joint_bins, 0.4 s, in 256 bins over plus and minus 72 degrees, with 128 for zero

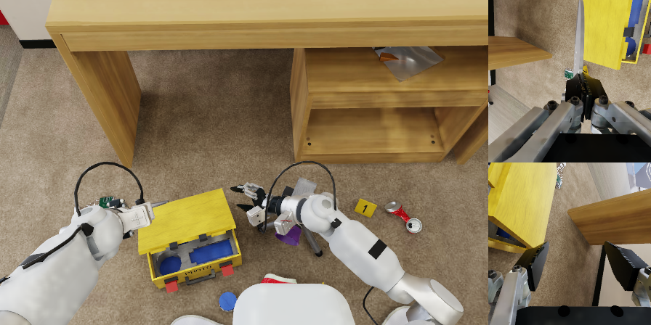R joints -26 60 -21 95 -31 7 -38, 520 93 355, 40 77 -50, 50 27 82, 63. L joints 54 60 -12 -130 -70 14 18, 394 350 547, 47 7 -88, -85 -24 -47, 4. Camera -8 50 1581, 47 1 -88, 0 -100 -1

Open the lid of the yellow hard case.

114 119 121 139 112 124 139 166 128 128 128 128 128 128 128 0
